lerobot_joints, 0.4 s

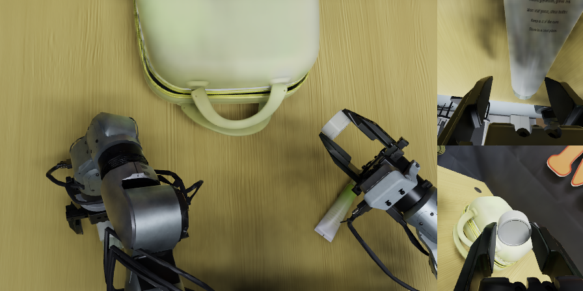R joints -31 -50 0 -42 22 30 26, 315 -67 267, 71 70 -8, 59 -53 61, 37. L joints -101 30 -1 119 17 83 -29, 205 229 34, -41 -7 -91, 21 -98 -2, 64. Camera 148 200 841, 23 -18 -96, -1 -98 19
{"right_j1.pos": -30.6, "right_j2.pos": -50.3, "right_j3.pos": -0.2, "right_j4.pos": -42.1, "right_j5.pos": 21.7, "right_j6.pos": 30.3, "right_j7.pos": 26.2, "right_grip.pos": 45, "left_j1.pos": -100.7, "left_j2.pos": 30.0, "left_j3.pos": -1.0, "left_j4.pos": 119.4, "left_j5.pos": 16.7, "left_j6.pos": 82.6, "left_j7.pos": -29.1, "left_grip.pos": 78}

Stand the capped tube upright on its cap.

{"right_j1.pos": -30.6, "right_j2.pos": -50.9, "right_j3.pos": -0.1, "right_j4.pos": -42.1, "right_j5.pos": 22.3, "right_j6.pos": 30.0, "right_j7.pos": 25.5, "right_grip.pos": 0, "left_j1.pos": -97.9, "left_j2.pos": 36.8, "left_j3.pos": 19.9, "left_j4.pos": 119.4, "left_j5.pos": 11.7, "left_j6.pos": 82.3, "left_j7.pos": -4.1, "left_grip.pos": 79}
